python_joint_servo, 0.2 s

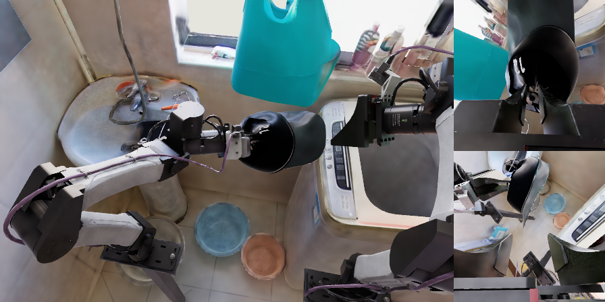R joints -9 79 91 -82 -52 -29, 248 -183 788, 33 75 -57, 61 -63 -48, 69. L joints -29 64 34 17 36 50, 280 28 695, 41 -89 -20, -73 -19 -66, 21. Camera -200 -7 1288, 58 12 -80, 19 -98 0
right.servo_j([-0.149, 1.374, 1.587, -1.433, -0.914, -0.507])
right.gripper.move(0.069)
left.servo_j([-0.501, 1.122, 0.586, 0.289, 0.621, 0.878])
left.gripper.move(0.021)

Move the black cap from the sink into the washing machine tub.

left.servo_j([-0.515, 1.114, 0.548, 0.344, 0.588, 0.953])
left.gripper.move(0.000)
